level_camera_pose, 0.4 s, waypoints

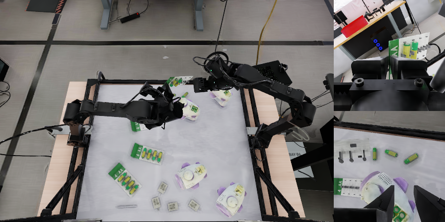R 170 784 489, -41 84 36, 90 32 28, 20. L 1 704 449, 20 21 96, 84 47 -28, 1. Camera 1031, 0 91 42, 100 -1 0
R542696372459584536590532528020 L500676362520521596584547472001

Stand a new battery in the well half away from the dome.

R522684365439575526578549539018 L500676362520521596584547472000
